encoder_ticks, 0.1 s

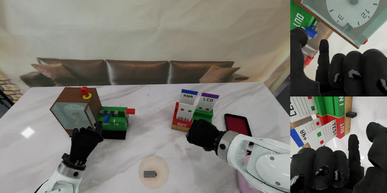R joints 4 -28 -49 -117 -61 24 6, 420 -214 139, 11 -18 -98, -85 -53 0, 21, tips -2 -143 182, 5 -169 176, -8 -135 90, 7 -131 85, 13 -128 73. L joints 71 -44 -18 -82 84 59 29, 482 195 120, 77 1 -64, 63 -20 75, 29, tips -27 139 182, -23 174 173, -19 137 89, -7 134 77, 6 123 69. Camera 169 -13 617, 71 0 -70, -1 -100 -1
2097,1732,1489,720,1357,2317,2111,21,-2,-143,182,5,-169,176,-8,-135,90,7,-131,85,13,-128,73,2855,1543,1842,1110,2999,2722,2375,29,-27,139,182,-23,174,173,-19,137,89,-7,134,77,6,123,69

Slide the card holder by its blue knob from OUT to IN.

2097,1732,1489,720,1357,2317,2111,24,-2,-143,182,5,-169,176,-8,-135,90,7,-131,85,13,-128,73,2816,1520,1811,1182,3208,2653,2323,33,-26,139,181,-23,174,173,-19,137,89,-7,134,77,6,123,69
